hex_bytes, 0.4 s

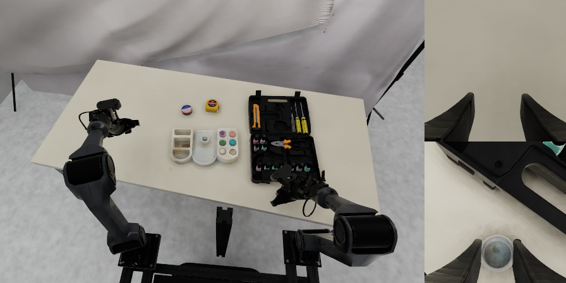R 253 929 324, -17 94 29, 85 -1 52, 26. L -372 826 546, -9 93 36, 97 0 25, 39. Camera 962, -1 86 51, 100 2 0

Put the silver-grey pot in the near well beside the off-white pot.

A7E793618816765800C9480080080080080080099B
